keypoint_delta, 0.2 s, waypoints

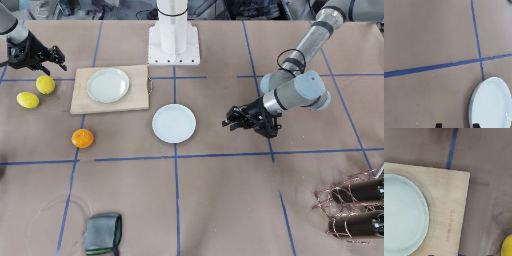R -506 683 556, 16 99 5, -95 17 -25, 64. L 171 703 339, -58 81 -3, -81 -58 9, 38. Camera 825, 4 91 42, 100 -5 0

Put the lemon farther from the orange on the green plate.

R475452518488516492439489487 L579463490479472478483492483
